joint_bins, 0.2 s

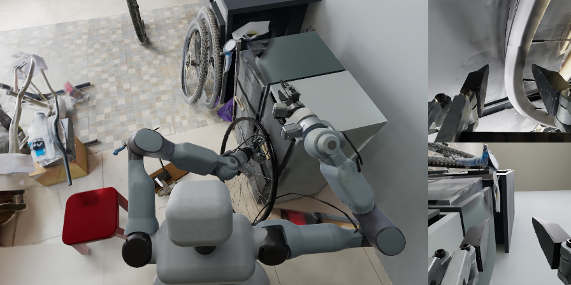R joints -90 -4 102 119 11 -24 -47, 513 -298 912, 97 21 -14, 14 3 99, 46. L joints 132 88 -91 -105 -32 43 -18, 501 -294 582, 66 -70 -27, -6 31 -95, 45. Camera -145 -39 1574, 54 0 -84, -3 -100 -2

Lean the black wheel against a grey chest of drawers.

128 128 128 128 128 128 128 117 125 126 129 123 124 129 125 113
